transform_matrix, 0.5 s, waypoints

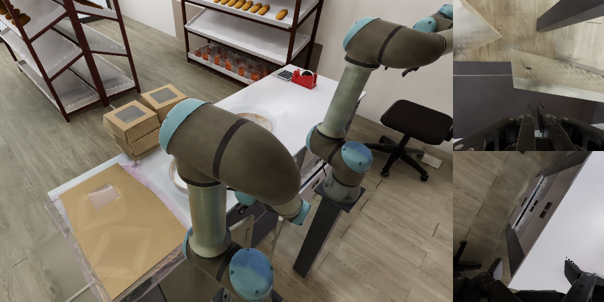R 113 -891 689, 31 -6 -95, 83 50 24, 88. L 240 67 368, 23 17 -96, -4 98 17, 8. Camera -142 542 1275, 51 -52 -68, -71 -70 0
right matrix: -0.462 0.831 0.311 0.113 0.862 0.503 -0.063 -0.891 -0.208 0.239 -0.949 0.689; gripper: 0.088
left matrix: -0.972 -0.042 0.229 0.240 -0.001 0.985 0.174 0.067 -0.233 0.169 -0.958 0.368; gripper: 0.008

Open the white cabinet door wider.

right matrix: -0.463 0.830 0.311 0.113 0.862 0.504 -0.062 -0.891 -0.208 0.239 -0.948 0.688
left matrix: -0.972 -0.043 0.230 0.234 -0.002 0.984 0.175 0.069 -0.234 0.170 -0.957 0.337; gripper: 0.000
